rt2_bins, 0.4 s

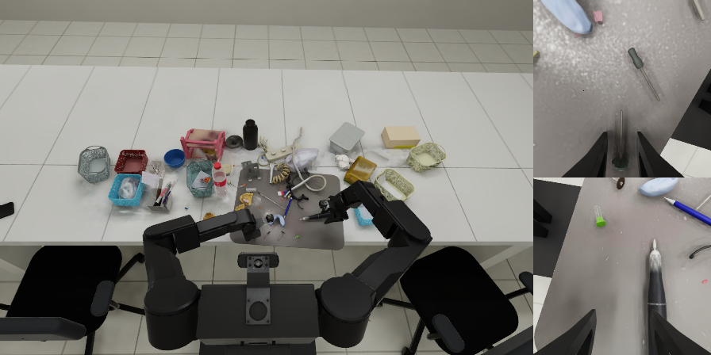R 440 -286 83, -9 50 -86, 99 17 0, 45. L 393 18 16, 7 -19 -98, -95 -32 0, 24. Camera -140 4 1212, 57 -3 -82, -2 -100 3

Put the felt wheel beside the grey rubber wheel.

0 128 128 128 128 128 128 138 129 128 136 128 128 128 185
